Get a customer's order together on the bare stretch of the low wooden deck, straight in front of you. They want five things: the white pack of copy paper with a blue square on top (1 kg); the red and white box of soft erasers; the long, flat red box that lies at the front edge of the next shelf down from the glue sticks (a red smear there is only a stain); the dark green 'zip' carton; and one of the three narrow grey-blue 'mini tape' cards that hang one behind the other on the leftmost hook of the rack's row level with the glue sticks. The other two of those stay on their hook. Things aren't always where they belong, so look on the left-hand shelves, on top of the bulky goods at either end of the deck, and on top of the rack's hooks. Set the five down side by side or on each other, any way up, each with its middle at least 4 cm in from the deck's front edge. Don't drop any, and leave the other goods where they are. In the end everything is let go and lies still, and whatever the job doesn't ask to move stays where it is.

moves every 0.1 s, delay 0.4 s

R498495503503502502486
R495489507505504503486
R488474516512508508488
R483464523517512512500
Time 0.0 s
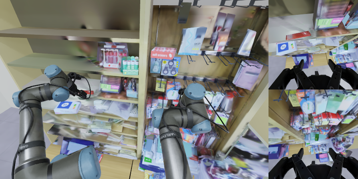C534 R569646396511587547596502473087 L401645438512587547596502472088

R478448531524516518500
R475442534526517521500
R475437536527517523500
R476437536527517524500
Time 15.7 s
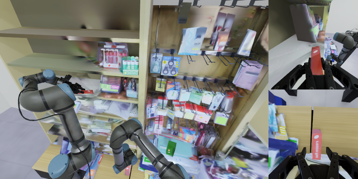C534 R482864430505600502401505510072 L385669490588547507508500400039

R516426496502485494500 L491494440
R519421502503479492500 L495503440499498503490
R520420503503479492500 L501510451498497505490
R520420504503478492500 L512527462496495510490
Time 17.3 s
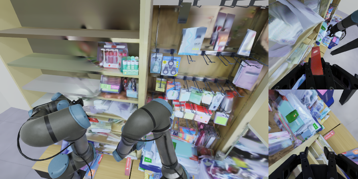C534 R503760429522592533434539435057 L405715442550586512544487411039

R521420504509476485500 L533573485496475517490
R521420505509476484500 L531575488501472518490
R522420504510477483500 L530576491504471518490
R523420504509478482500 L527578498511470517490
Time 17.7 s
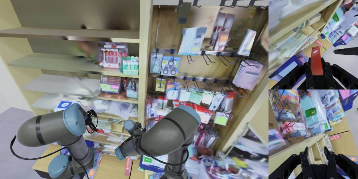C534 R509730431523584549463554424057 L417741436526595514568492427039

R524420504510479480500 L524578503515471514490
R524420505510479479500 L520579507520473511490
R525420505510480478500 L517579508521476508490
R525419506510482477500 L512580508523479504490
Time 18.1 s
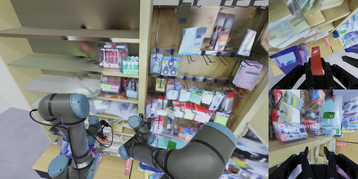C534 R517701432523573565498567426057 L427769433498597523589512456039

R525419507510483476500 L508581507524481501490
R525419510510484474500 L502581504525483498490
R524420512510484472500 L498581503525485496490
R522421518510485470500 L491580504525486494490
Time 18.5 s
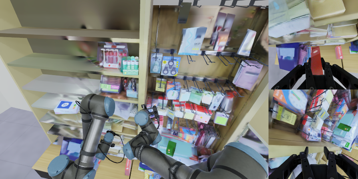C534 R526672434522557579535571439057 L434798437476587544595530492039

R520421523510485469500 L487580505526487493490
R515428535510486468500 L483579507526488491490
R510435544510486468500 L481579507526489490490
R506451558511485469500 L484579506519491492490
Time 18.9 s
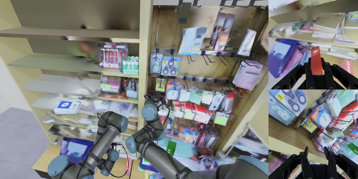C534 R534643438521539590568560458057 L433827439469571563595524520039

R505461567512484470500 L487580505514494494490
R504478569512484474500 L493573503507497497490
R503485565512485477500 L496567501504498498490
R502494547508490484500 L499546499
